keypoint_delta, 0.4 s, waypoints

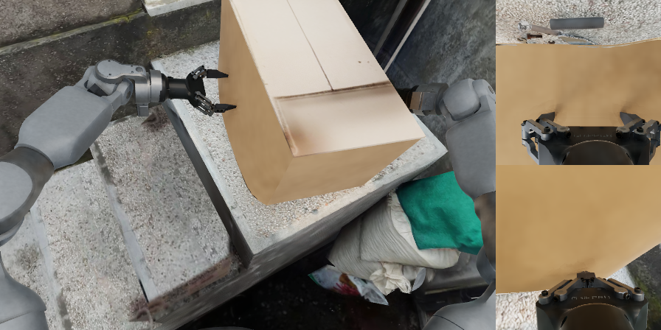R 354 698 618, -60 58 55, 1 -68 73, 0. L 9 647 562, 95 24 22, -22 -1 98, 102. Camera 1103, 7 88 47, 100 -7 0

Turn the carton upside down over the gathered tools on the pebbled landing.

R497555515489491498489490497 L536561513507497488497496495
